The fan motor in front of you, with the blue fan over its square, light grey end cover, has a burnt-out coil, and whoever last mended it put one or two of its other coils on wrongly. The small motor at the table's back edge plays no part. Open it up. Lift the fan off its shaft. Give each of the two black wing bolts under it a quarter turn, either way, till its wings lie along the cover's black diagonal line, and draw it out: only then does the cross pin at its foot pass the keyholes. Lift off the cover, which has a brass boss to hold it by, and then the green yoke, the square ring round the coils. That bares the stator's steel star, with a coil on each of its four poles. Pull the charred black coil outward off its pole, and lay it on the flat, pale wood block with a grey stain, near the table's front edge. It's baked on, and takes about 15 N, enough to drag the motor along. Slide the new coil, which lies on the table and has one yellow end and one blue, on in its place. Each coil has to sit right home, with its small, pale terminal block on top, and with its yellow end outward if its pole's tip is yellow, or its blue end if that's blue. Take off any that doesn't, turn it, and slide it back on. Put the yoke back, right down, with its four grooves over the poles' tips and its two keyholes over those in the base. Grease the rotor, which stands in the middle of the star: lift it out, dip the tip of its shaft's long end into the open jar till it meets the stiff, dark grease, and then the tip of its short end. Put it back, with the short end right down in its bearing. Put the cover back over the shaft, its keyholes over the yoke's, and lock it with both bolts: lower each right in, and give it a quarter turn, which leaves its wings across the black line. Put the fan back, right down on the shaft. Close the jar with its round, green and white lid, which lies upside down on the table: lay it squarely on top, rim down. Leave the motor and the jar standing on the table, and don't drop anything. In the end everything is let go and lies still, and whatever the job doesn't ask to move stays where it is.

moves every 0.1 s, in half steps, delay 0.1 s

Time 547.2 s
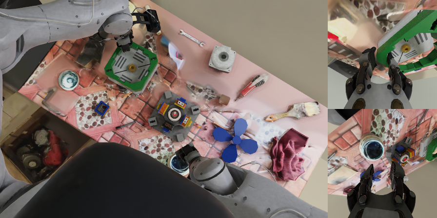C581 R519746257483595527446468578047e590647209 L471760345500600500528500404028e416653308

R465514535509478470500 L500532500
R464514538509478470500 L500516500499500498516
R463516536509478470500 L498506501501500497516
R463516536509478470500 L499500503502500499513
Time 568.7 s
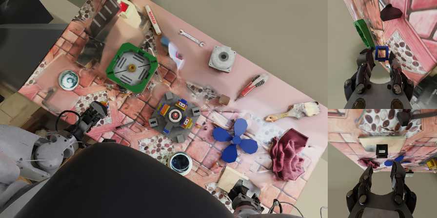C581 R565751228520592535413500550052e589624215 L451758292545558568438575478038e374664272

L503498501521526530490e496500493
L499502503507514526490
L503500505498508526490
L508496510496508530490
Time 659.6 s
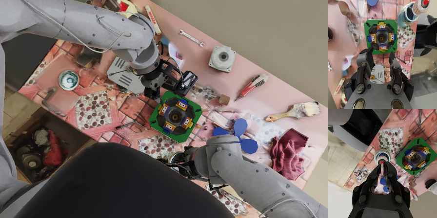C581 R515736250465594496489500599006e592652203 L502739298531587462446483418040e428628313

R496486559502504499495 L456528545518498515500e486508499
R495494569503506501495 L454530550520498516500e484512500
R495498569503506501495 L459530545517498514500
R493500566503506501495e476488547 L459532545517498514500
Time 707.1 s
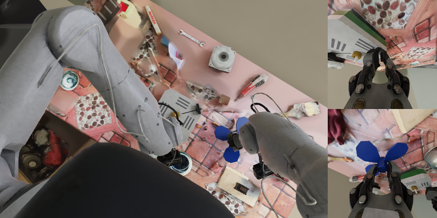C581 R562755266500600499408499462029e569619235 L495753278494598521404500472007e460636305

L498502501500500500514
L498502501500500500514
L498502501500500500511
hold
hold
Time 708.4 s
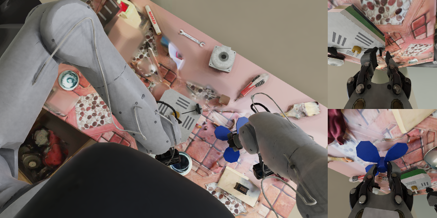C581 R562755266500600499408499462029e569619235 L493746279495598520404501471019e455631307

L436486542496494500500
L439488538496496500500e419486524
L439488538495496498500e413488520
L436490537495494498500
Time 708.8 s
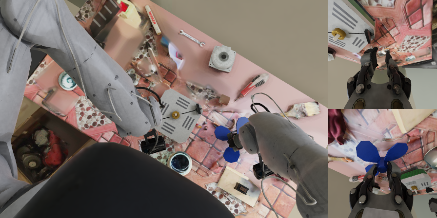C581 R562755266500600499408499462029e569619235 L481744288495599516405500468019e441626312

L461492521
R489490504500502500490 L462494523497496499500
R478480510500504500490 L450494530496496497500
R473474513502506499490 L434494541497494499500
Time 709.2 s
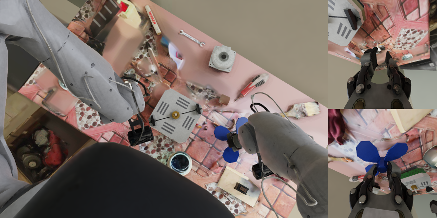C581 R560754267499600499407499464029e569618235 L471743294496599514406501465019e429623313

R482484510 L461494521e442494498
R472476511500506500490 L462496523497496499500e440498494
R459460516500510500490 L454500528494496497500
R445450525500510500490 L437502539495494498500
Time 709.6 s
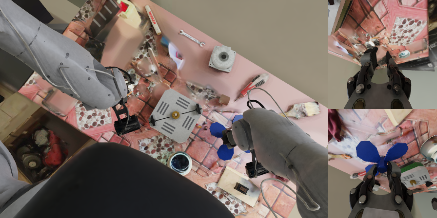C581 R554748269500600499405499470029e567615235 L462743299497599510407501463019e416621312

R466468517500506500490 L462500526
R461476517502506499490 L463508527498496501500
R451474518501512497490 L454516532496496497500
R437468526500510500490 L441520542497492499500e439508481
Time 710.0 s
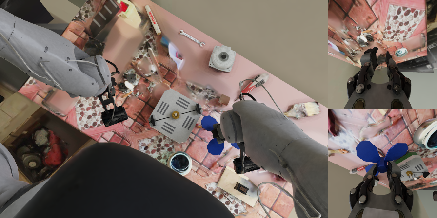C581 R545742272500600499403500478029e564611236 L453745306498600508408501461019e406621310

R435480527500510500490 L444526535496494500500e452514483
R431490529502512499490 L449536532495494498500
R428494526500512500490 L445540533495494498500
R427498524500512500490 L444542535497492499500
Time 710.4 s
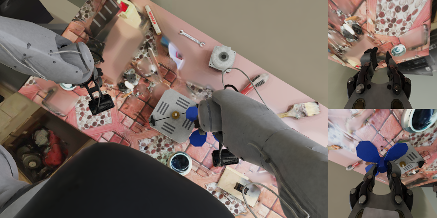C581 R533738278501600499401501487029e559611239 L442751313499600504409501458019e399623308

R430502527500510500490 L449540532497494499500
R436504521500508500490e484530516 L456534524496496500500
R451502518500508500490e492530511 L463528520
R457502512499506503490 L475520516498496501500
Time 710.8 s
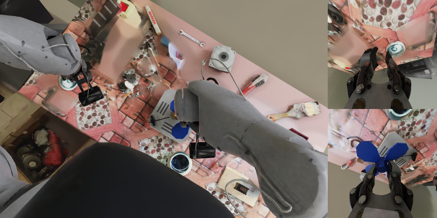C581 R521738282501600499400501495029e554615242 L434759318500600502411501455019e397626307

R467502511501504502490 L482514510e492510498
R473502508500504500490 L489510508e491508496
R479502507 L491508505
R481502506e504520503 L493506504
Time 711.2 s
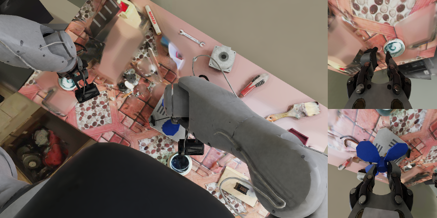C581 R516738284501600499400501498029e553618243 L431761320499600501411500454019e396628307

R482502505500502500490e507522501 L494504506499498498500
R480502504 L494504506
R484502504500504500490 L492506507
R486502503 L493506504
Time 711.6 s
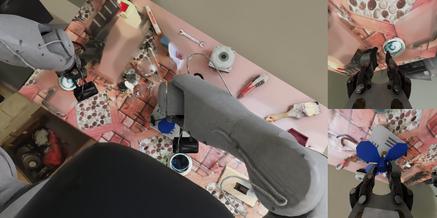C581 R513738285501600499400501500029e553621243 L430762321500600500412500453019e396628307

R489502501 L496502502
R496502500e506510499
Re508510498
hold
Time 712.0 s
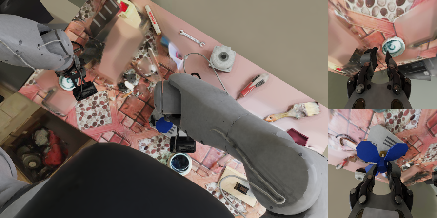C581 R512738285501600499400501499029e552622244 L429762321500600501412500453019e396628307

hold
hold
L501514497
L500528496
L498532496
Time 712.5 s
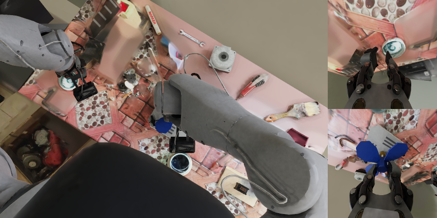C581 R512739285501600499400501500029e553622244 L429765321500600500412501453019e398630307

L499528498
L500516500500500500480
Re508506498 L500506500500500500480
Re508506498 L501502502500500500491
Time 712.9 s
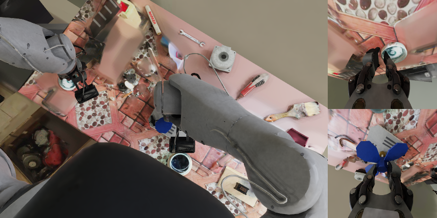C581 R512739285502600499400502499029e553623243 L429769320500600500411500453004e400632308

hold
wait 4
R500504500
R500510500498502501490
R502514499 L501486502
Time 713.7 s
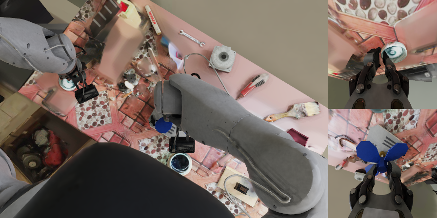C581 R512739286501600499400501500029e553624243 L429769320500600500411500454004e400632308

R502514499 L501474502
R502514499 L501472502
R500508500 L500484500
R500508500 L500488500
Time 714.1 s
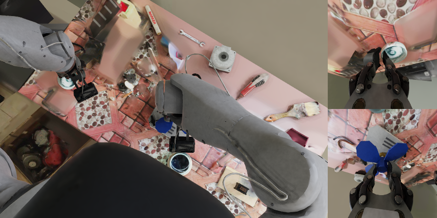C581 R512741285501600498400501501029e554626244 L429764321500600501412500453004e398630307

R500508500e506514499 L499486498
R502508499e506514499 L502484499
R498506496 L502484499
R500504500 L500484500
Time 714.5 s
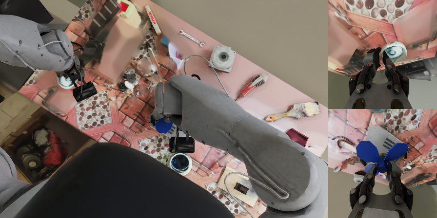C581 R512743285501600498400501501029e554627243 L429762320500600500411500453004e396628306

R500504500 L500486500
R501504502 L500492500
hold
hold
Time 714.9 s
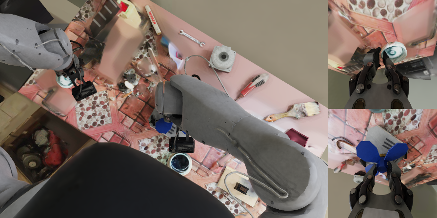C581 R512743285501600498400501501029e554628244 L429760321500600501412500453004e395627306

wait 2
R500508500
R500512500
R499512498
R499506498
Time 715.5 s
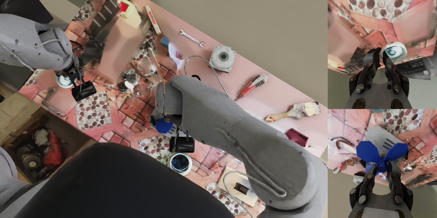C581 R512745285501600498400501501029e554629244 L429760321500600500412500453004e395627306

hold
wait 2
R499502498500498500514
R500502500500498500514
R500500500500500500511
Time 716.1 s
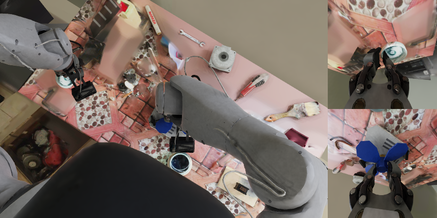C581 R512745285501600498400501500039e554629244 L429760321500600500412500453004e394627306

hold
hold
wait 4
R500472500
R501446497501500502500
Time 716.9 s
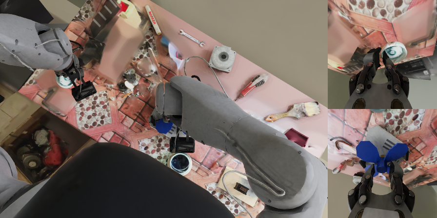C581 R512744285501600498400501500041e556628243 L429760321500600500412500453004e394627306

R505452488507504517540
R509474479511506528540
R516488466511510533537 L518494488492500493497
R514490467512510534519 L537488475484500488497
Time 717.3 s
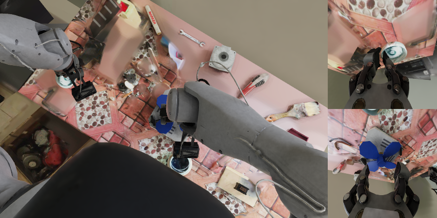C581 R512737282484599506401484502083e567624236 L430759319502600498411501453004e395627306

R514492467511510533508 L550482470481500486497
R514496467509508529500 L560478467479500482497
R512498473505506522500 L550482475482500485497
R513500474507508521500 L548484476483498486497
